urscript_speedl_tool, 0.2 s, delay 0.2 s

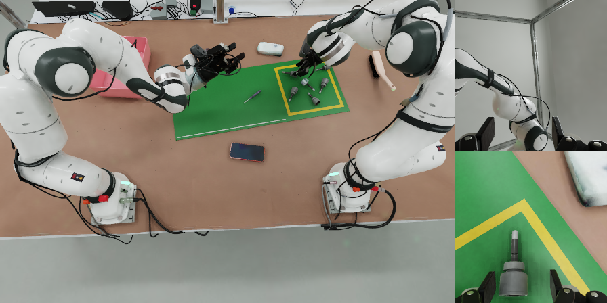R 373 975 774, -40 90 17, 36 -2 93, 61. L 46 653 600, 82 -54 17, -53 -84 -11, 64. Camera 1018, 1 95 31, 100 -1 0

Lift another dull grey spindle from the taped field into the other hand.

speedl(in_tool([0.042, -0.001, -0.089, 0.01, 0.00, -0.02]), a=5) # right
rq_move(84) # right
speedl(in_tool([0.000, 0.000, 0.000, 0.00, 0.00, 0.00]), a=5) # left
rq_move(71) # left
